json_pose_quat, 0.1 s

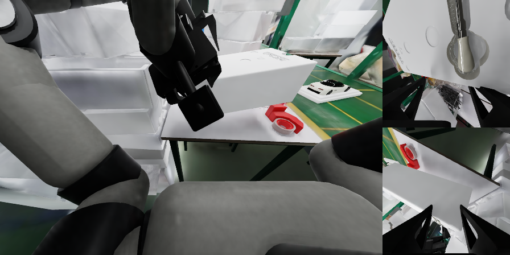R 294 47 206, 52 -38 -77, -14 85 -51, 57. L 474 19 232, -2 -58 -81, 10 81 -58, 90. Base. Camera 65 61 320, 70 1 -71, 0 -100 -1
{"right": {"position": [0.294, 0.047, 0.206], "rotation": [0.242, -0.136, 0.930, -0.240], "gripper": 0.057}, "left": {"position": [0.474, 0.019, 0.232], "rotation": [0.004, 0.053, 0.951, -0.305], "gripper": 0.090}, "base": [0.000, 0.000, 0.000]}

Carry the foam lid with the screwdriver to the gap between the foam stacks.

{"right": {"position": [0.292, 0.039, 0.231], "rotation": [0.254, -0.180, 0.924, -0.222], "gripper": 0.058}, "left": {"position": [0.473, 0.023, 0.249], "rotation": [0.020, 0.034, 0.950, -0.311], "gripper": 0.089}}
